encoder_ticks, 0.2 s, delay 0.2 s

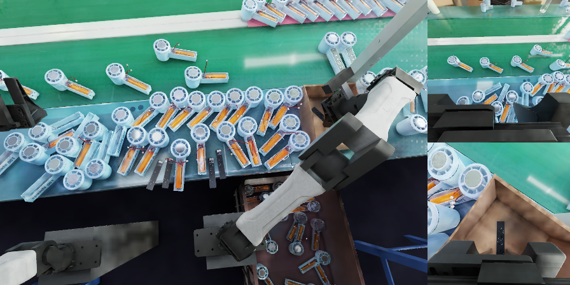R joints -52 146 131 -74 -24 -86, 324 -605 17, 34 23 -91, 56 -83 0, 33. L joints 0 74 70 -42 1 1, 333 226 213, 70 -1 -71, -3 -100 -1, 74. Camera 71 -192 671, 32 -3 -95, -10 -100 0
1451,3708,3542,1207,1772,1070,33,2044,2886,2850,1569,2054,2060,74

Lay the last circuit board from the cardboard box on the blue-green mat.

1451,3714,3544,1216,1772,1069,19,2044,2886,2850,1569,2054,2060,74
